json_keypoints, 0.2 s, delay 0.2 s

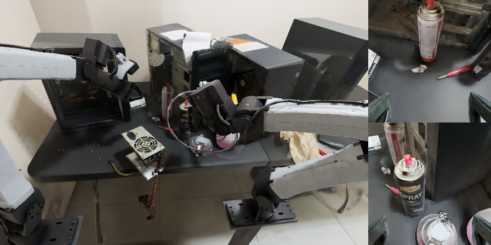R 252 -160 204, 88 2 -47, 6 -100 6, 74. L 397 70 203, 50 -62 -61, -76 -65 4, 71. Camera -244 -3 566, 77 -15 -62, -14 -99 7
{"right": {"points": [146.4, -163.2, 260.0, 249.7, -113.4, 201.2, 255.2, -207.2, 206.8]}, "left": {"points": [336.4, 144.2, 275.8, 362.4, 40.6, 204.9, 430.9, 99.6, 201.4]}}

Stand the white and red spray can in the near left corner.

{"right": {"points": [151.4, -141.5, 225.3, 263.0, -95.2, 180.5, 262.9, -189.6, 181.9]}, "left": {"points": [361.4, 110.5, 270.4, 391.9, 4.4, 205.2, 460.4, 63.1, 204.1]}}
